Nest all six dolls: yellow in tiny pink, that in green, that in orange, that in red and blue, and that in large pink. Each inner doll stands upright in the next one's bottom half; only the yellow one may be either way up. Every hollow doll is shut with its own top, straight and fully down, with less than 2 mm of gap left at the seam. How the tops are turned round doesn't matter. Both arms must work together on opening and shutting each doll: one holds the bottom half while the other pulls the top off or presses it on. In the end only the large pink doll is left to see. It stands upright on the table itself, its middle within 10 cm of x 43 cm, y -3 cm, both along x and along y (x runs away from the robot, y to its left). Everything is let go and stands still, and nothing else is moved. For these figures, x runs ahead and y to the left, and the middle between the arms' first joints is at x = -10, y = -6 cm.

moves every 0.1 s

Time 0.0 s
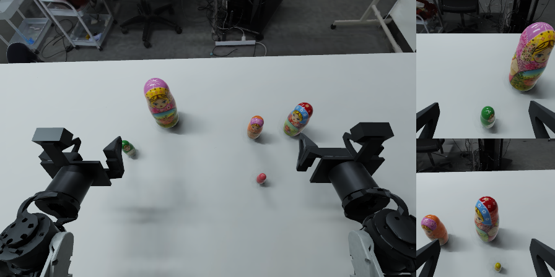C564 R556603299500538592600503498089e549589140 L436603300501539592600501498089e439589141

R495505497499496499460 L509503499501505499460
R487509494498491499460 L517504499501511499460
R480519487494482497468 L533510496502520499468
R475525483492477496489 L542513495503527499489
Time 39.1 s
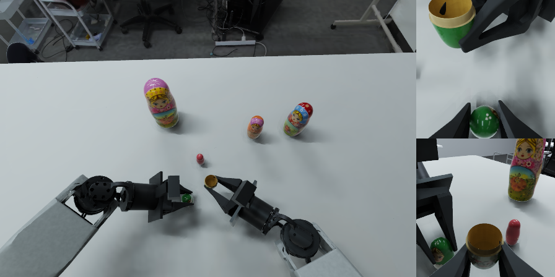C564 R495625281419514557558499582026e575590151 L484638273579561506508498400032e389585176

L501502502501500500512
L500500503
L500499502
L501499502
L501499502
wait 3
L500487501
L500476501
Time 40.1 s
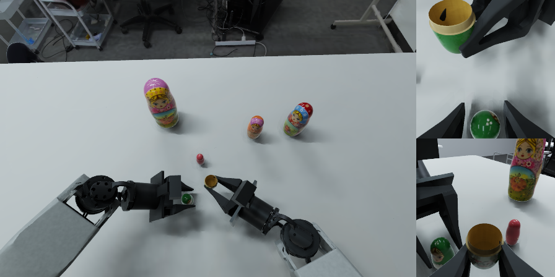C564 R495625281419514557558499582026e575590151 L485635273579561506508500400039e389585178

R500500500501500499490 L500456510500502500505
L500445518499504500505
R500499500501500499490 L498458538501503500500
L498479538
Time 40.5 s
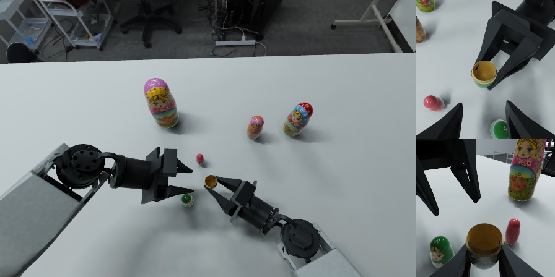C564 R495626281419515557558498582026e575590151 L486619279580560502503499400043e387584185

L498494540501501500500
L501498526
L503505530500502500500
L502509533500503500500
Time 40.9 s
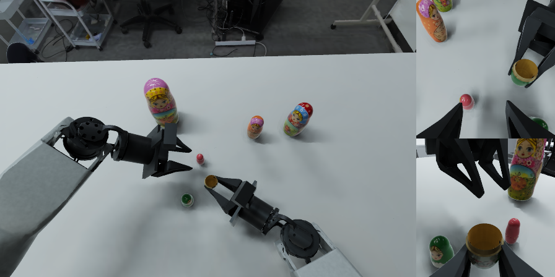C564 R495626281420515558558498581026e575590151 L485620294579561501502499400043e391586196

L501516525
L501516514
L501513503500501500500
L501511498
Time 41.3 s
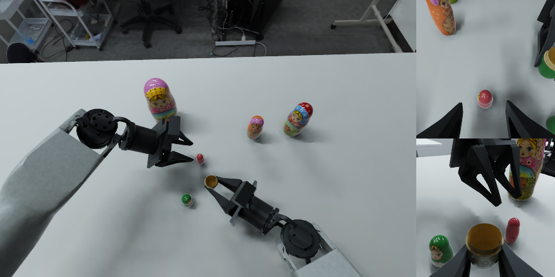C564 R495626281420515558558498581026e575590151 L485625300579561500500499400043e394587202

L501504499
hold
hold
hold
L507508500
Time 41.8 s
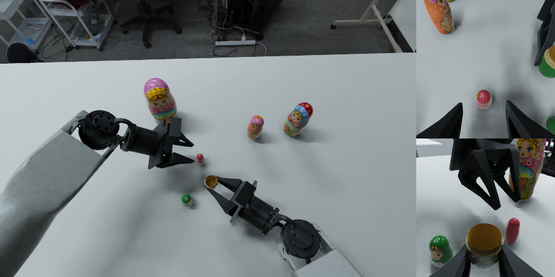C564 R495626281420515558558498581026e575590151 L485627299579561499500499400043e395587202

L514516501
L515519500
L513518499
L507512501500500499492
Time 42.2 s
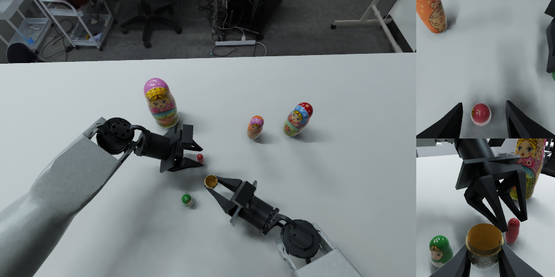C564 R495626281420515558558498582026e575590151 L491634299579561498499499400041e399589203

L503508501500500500492
L501503501500500500485
L500500502500500500485
L500500501500500500485
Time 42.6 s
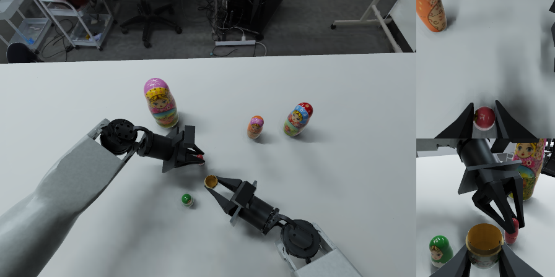C564 R495626281420515558558498581026e575590151 L491635299579561499499499400020e400589203

L499500500500500500487
L499500500500500500489
L500500500500500500490
L500500500500500500493
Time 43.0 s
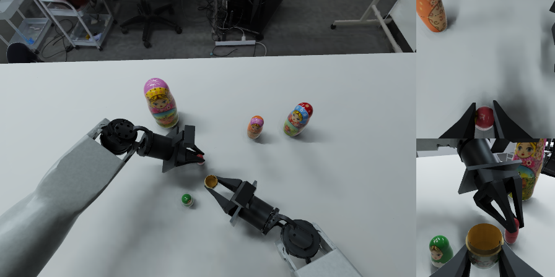C564 R495626281420515558558498581026e575590151 L491635299580561499499499400017e400589203

L500488499500499500493
L500476498
L506457486500498500490
L507446475500496500490
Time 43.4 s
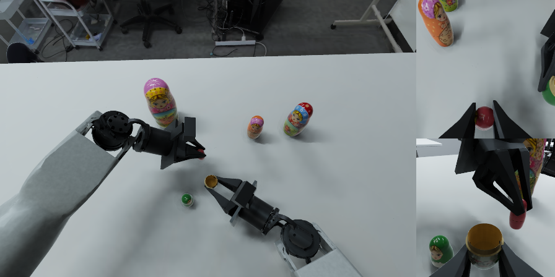C564 R495626281420515558558498581026e575590151 L493622298579561502502500400017e398589201

L513445461500497499490
L514452456499498500490
L512466461499497500490
L509477468499497500490
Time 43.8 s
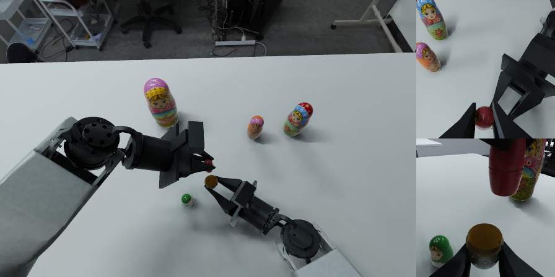C564 R495626281420515558558498581026e575590151 L498604284580560504505500400017e394588193

L504499481
L501516491
L498518500
L499512499
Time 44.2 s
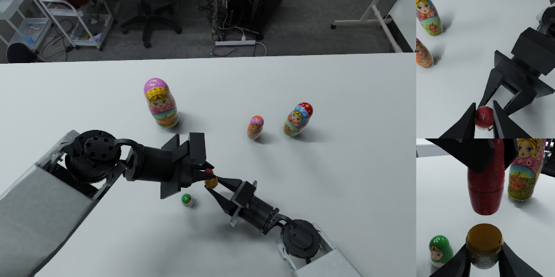C564 R495626281420515558558498581026e575590151 L498607280579561505507499400017e394588189

L502507498
L502508498
L502507498
L500504499
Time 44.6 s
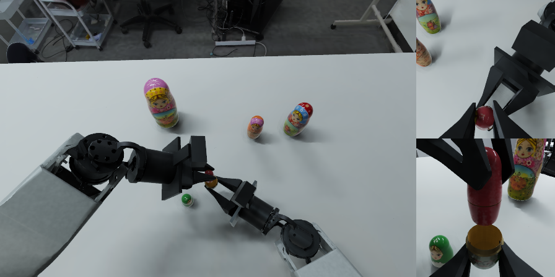C564 R495626281420515558558498581026e575590151 L498609280579561505507499400017e394588189

hold
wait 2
L502503498
L505504497
L504505497
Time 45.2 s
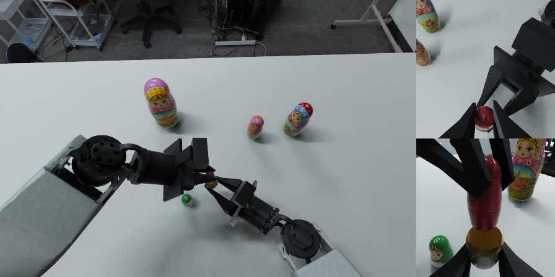C564 R495626281420515558558498581026e575590151 L499610280579561505507499400017e394588188

L502505498
L500503500
hold
hold
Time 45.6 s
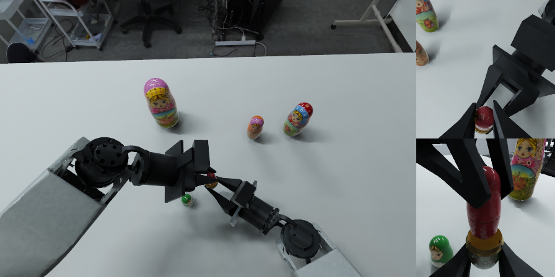C564 R495626281420515558558498581026e575590151 L499611280579561505507499400017e395588188

hold
L501501500
L502502501
L501508501
L501513501
L500515500
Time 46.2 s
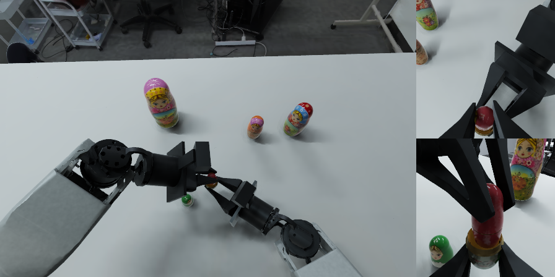C564 R495626281420515558558498581026e575590151 L499614280579561505507499400017e395589188

L500515499
L500510499
L500506499
L501502499
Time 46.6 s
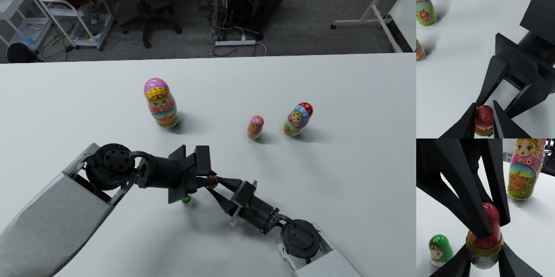C564 R495626281420515558558498581026e575590151 L499617280579561505507499400017e396589187

L500502499
L500502499
L500502499
L500502499
L500502499
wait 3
L500501499500499500515
L500500499500499500515
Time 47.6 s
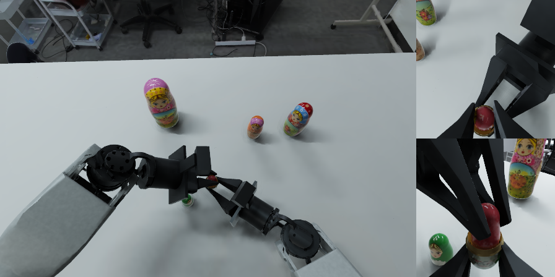C564 R495626281420516558558498581026e575590151 L500618280579561506508499400024e396589187

L500490500500500500512
L500477502
L486481497501500500521
L471490496502500500521
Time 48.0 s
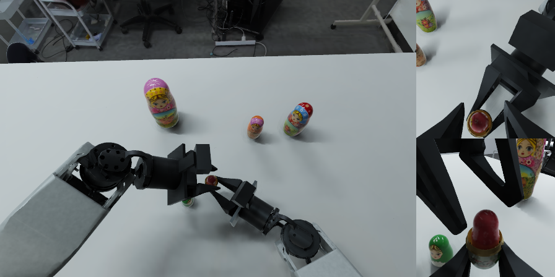C564 R495626281420515558558498581026e575590151 L498612279580560506508500400044e394588185

L460514491501499500512
L459533485
L468534484
L473527489
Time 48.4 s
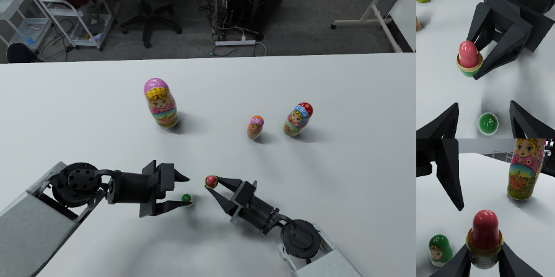C564 R495626281420515558558498581026e575590151 L483624274579561505508499400051e386583177

L480515495
L486509498
L492505499
L495503499
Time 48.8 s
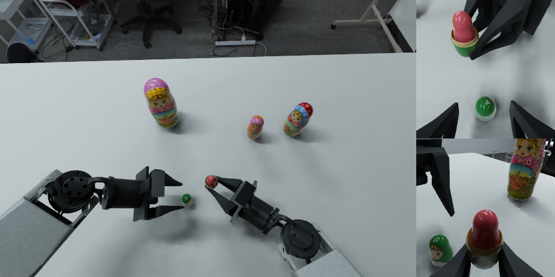C564 R495626281420515558558498581026e575590151 L479628273579561506508499400051e384582175

L497500501
L498498502
L499497503
L499497502
L499497502
L499497502
L499498502
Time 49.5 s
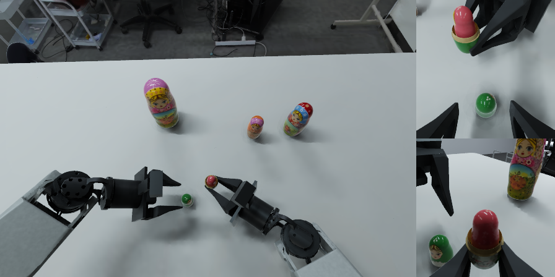C564 R495626281420515558558498581026e575590151 L478628273579561506508499400051e384581175

hold
hold
L506508500
L513517500
L514522500
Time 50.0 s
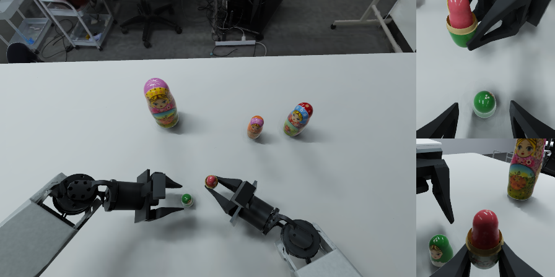C564 R495626281420515558558498581026e575590151 L479633272579561506508499400051e385582175

L513520502
L507513504500500500492
L503508504500500501492
L501502503501500501485
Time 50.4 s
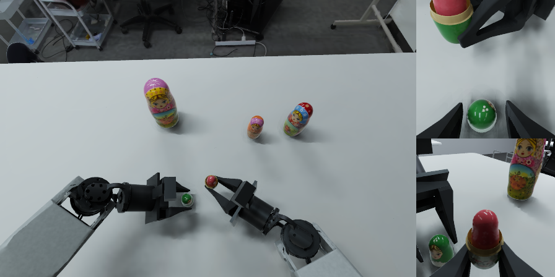C564 R495626281420515558558498581026e575590151 L483637272579561506508498400040e388584175

L501500503501500500485
L501500502500500500485
L501500501500501500485
L500500501500500500485
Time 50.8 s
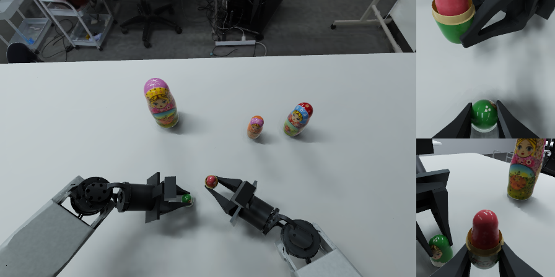C564 R495626281420515558558498581026e575590151 L482637273579561506508499400024e389584175

L500499502501500500486
L501500501500500500492
L501500500500500500492
L500500500500500500492
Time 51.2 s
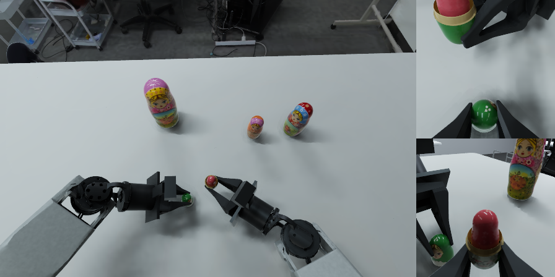C564 R495626281420515558558498581026e575590151 L483637273579561506508499400023e388584176

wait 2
L500488500
L500476500
L508455503
L514441506
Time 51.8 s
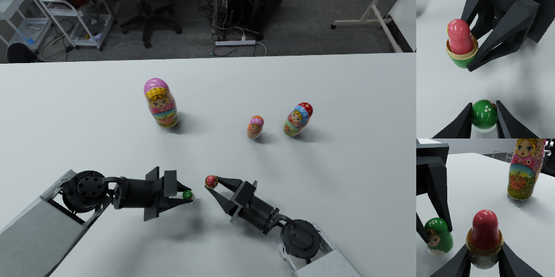C564 R495626281420515558558498581026e575590151 L485626273579561506509498400023e388584177

L526439511
L534443517
L532460517
L530471513
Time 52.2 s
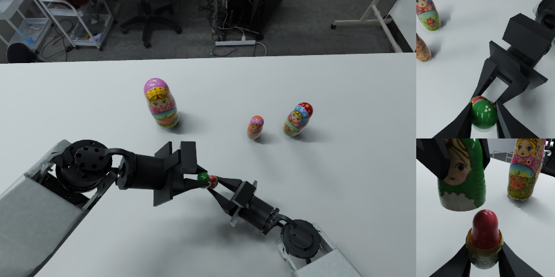C564 R495626281420515558558498581026e575590151 L496607278579561506508499400023e391587186

L515494509
L506512504
L499516501
L499513498
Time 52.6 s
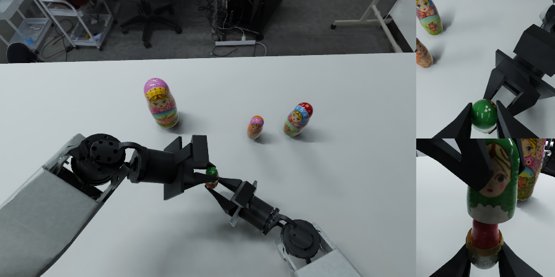C564 R495626281420515558558498581026e575590151 L499609280579561506508499400023e395588188

L501507498
L502507498
L501506499
L501504498
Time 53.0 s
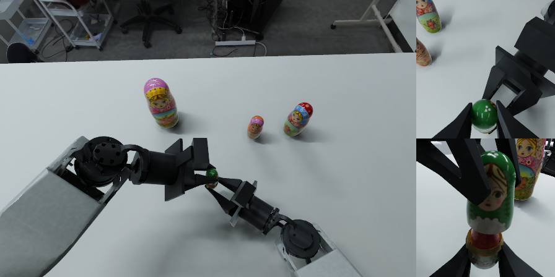C564 R495626281420515558558498581026e575590151 L499611280579561506508499400023e395588188

L501502498
L500502498
L500502498
hold
hold
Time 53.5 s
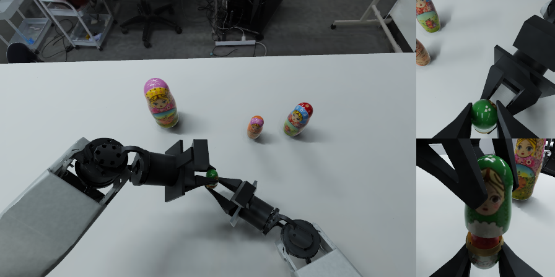C564 R495626281420515558558498581026e575590151 L499611280579561506508499400023e395588188

hold
L499502499
L497503499
L497506499
L499508500
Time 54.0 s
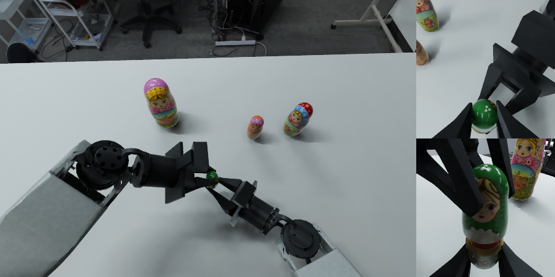C564 R495626281420515558558498581026e575590151 L499613279579561506508499400023e395588187

L500508501
L500507501
L500506500
L500506499
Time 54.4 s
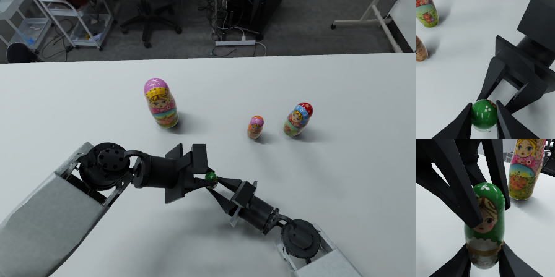C564 R495626281420515558558498581026e575590151 L498615280579561506508499400023e395588187

L500508498
L499510498498500501490
L499508498
L499504500
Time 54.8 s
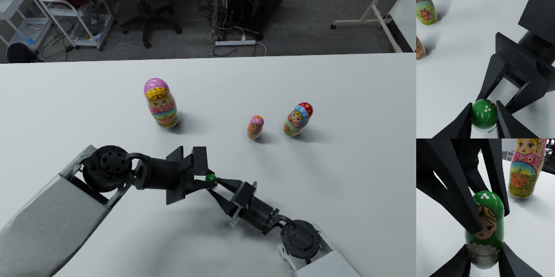C564 R495627281420516557558498582026e575590151 L498617280579561506508499400023e395588186

R500498501 L499502500
R500498501
L499502500
L499502500
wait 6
L500498500
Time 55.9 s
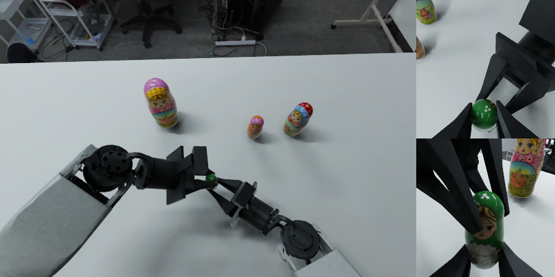C564 R495627281420516558558498581026e575590150 L498617280579561505508498400023e395589186

L500496501501500500490
R500499500501500500526 L500494501
R500501500501500499526 L501494501
R509500493500500499518 L505498510
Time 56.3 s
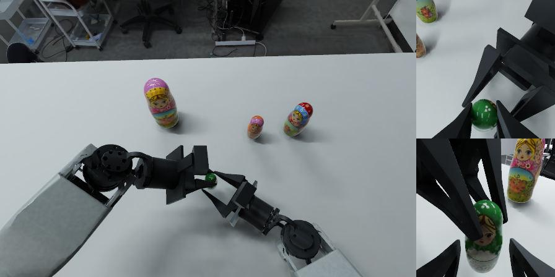C564 R495625281420514558558497581049e576589150 L498618280578562505508498400023e396589188

R518502486 L509502519
R522502482 L515508537
R522505481 L521509549502500498490
R515505486 L520511545503500498490
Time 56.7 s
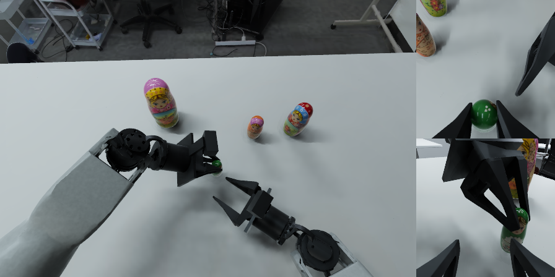C564 R502624276420514558558497581050e580586146 L503625292578563505509497400023e403591196

R509504490 L515511535502501497490
R504505495 L510511518502501497490
R502505497 L506513508
R502504498 L503507501
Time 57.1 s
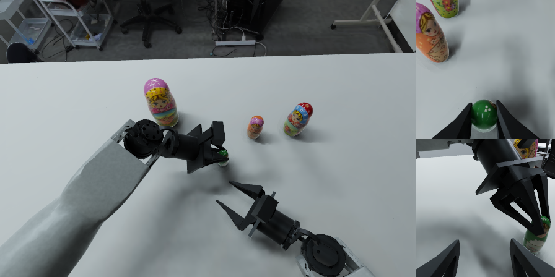C564 R503624274420514558558497581050e581585144 L506631299579561505508498400023e409593202

R501505498 L502503501
R501505498 L501499501501500499517
R501505498 L501499501500500500517
R501504499 L500499501500500500512
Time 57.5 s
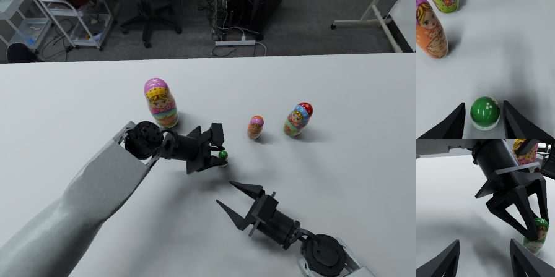C564 R503624274420514558558497581050e581585144 L506633299578562505508498400038e409593202

R501503499 L502496500
R501502499 L502495501
L502494501
L501496501
L501497500
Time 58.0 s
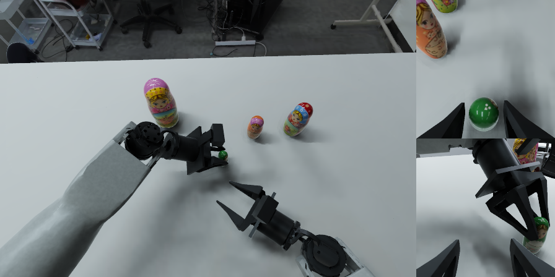C564 R503624274420514558558497581050e582585144 L506632299579562505508498400039e409593202

hold
hold
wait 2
R502491503497503498509 L500489500
R504481506495506496509 L500479500
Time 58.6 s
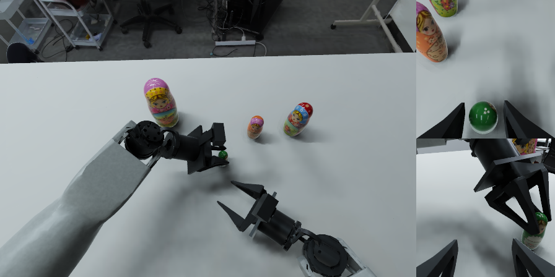C564 R505623275422519559560498580056e581585144 L507630299579561505508499400039e408593201

R514475526492510493505 L494467501503493493523
R522477543490513492500 L488462503505486487523
R531482558490515491500 L475482497504484485513
R517486539496509496500 L479505487501490489500
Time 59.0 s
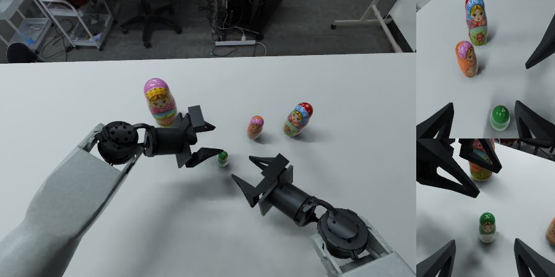C564 R515618290436537568573500568058e580588149 L500616302585546524525504403061e408593191

R515489538496508496500 L473515488501490489500
R509497522495506497500 L477508494502491491500
R513495532494507496500 L465510499503487490500
R521493543493510494500 L460514496504486486500
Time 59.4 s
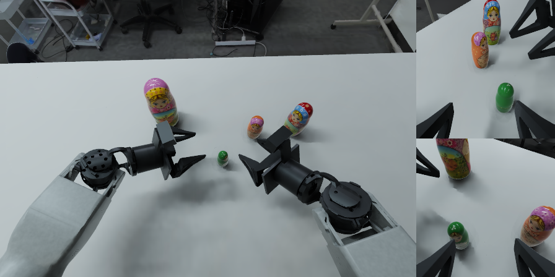C564 R521618300445547569579502561058e578591157 L488618302587530539540505408061e407593178

R523492546494511494500 L459516495503486486500
R519488542496509495500 L467521491501488490500
R510493527496506497500 L480512494501492492500
R507497519497504498500 L486507497501494493500
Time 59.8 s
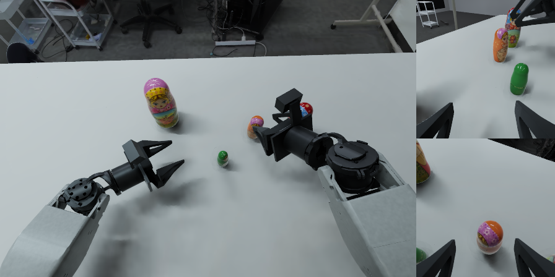C564 R530615315458556572586500551058e575595170 L475624300583517553554500416061e410592167

R503498512498502499500 L489504500501496496500
R502498508 L492503500500497497500
R500498504 L498503498
R499498502 L500503498
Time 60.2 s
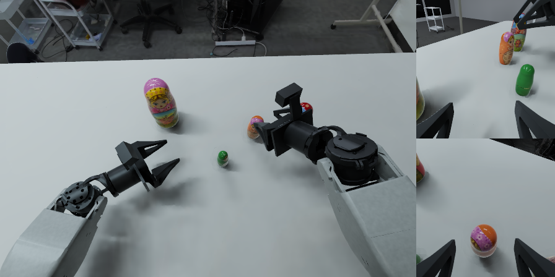C564 R531615317459557571586500550058e575595172 L473624301582513556556500417061e411592165

L500502499
hold
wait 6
R495507504
R490513508
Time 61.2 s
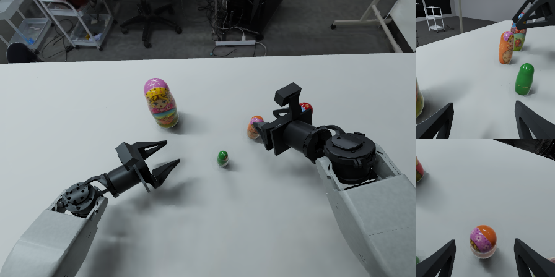C564 R530615317459557571587500550058e574595173 L473624301582514556556499417061e411592165

R489520509
R490521509
R496519507
R498516505
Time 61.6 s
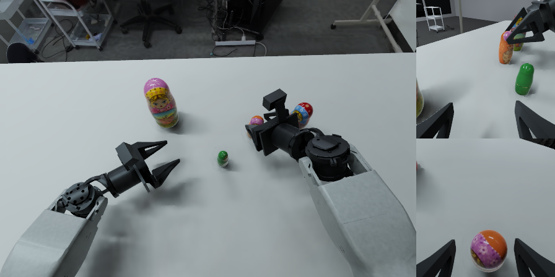C564 R527624321459558571587500550058e571596176 L473624301582514556556499417061e411592165

R499509503500501499491
R498505502500501500491
R498502501500500500482
R500501501500500500482
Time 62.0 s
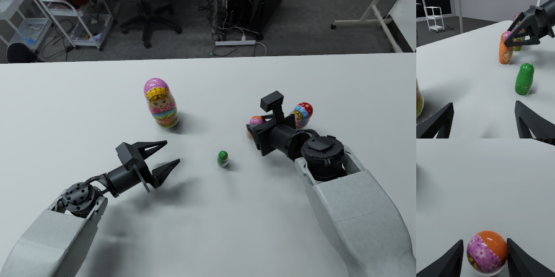C564 R526626321460558571587500549039e570597176 L473624301582514556556499417061e411592165

R500500501501500500482
R500500500501500500482
R500500500500500500482
R500500499500500500482
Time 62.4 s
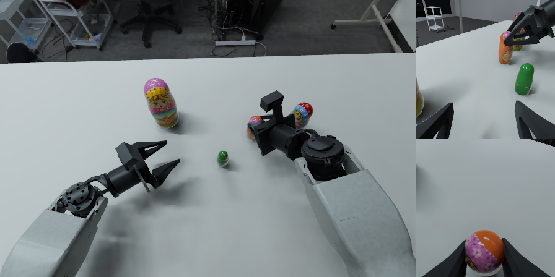C564 R526626322460558571587500549033e570597176 L473624301582514556556499417061e411592165

R500500500500500500491
R500490500500497500491
R499480500500495500491
R493463499501485499490
